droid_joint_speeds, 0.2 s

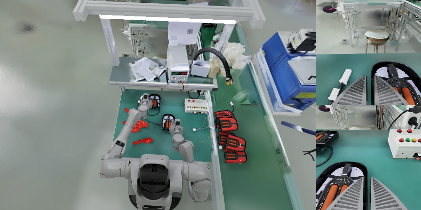R joints -90 -10 -13 -144 37 -68 -44, 478 -142 47, 77 0 -64, 1 -100 1, 12. L joints 51 12 22 -101 -49 58 44, 690 103 50, 76 -3 -64, -4 -100 1, 13. Camera -165 -12 1384, 51 2 -86, 5 -100 1

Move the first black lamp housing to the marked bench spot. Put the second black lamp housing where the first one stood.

[-0.02, 0.06, 0.05, -0.16, 0.08, -0.17, -0.08, 0.88, 0.04, -0.03, -0.08, -0.17, -0.06, 0.16, 0.11, 0.89]
